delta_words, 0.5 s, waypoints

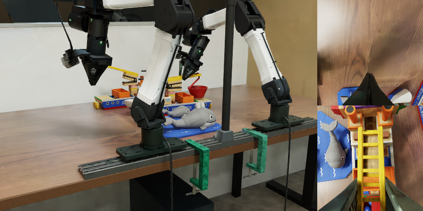R 104 226 1416, -46 86 -22, -37 4 93, 32. L -203 173 1008, -16 98 12, -56 -19 81, 0. Camera 379, 0 24 97, 100 0 0

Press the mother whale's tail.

R right 0 close 3 L right 0 tipaway 0
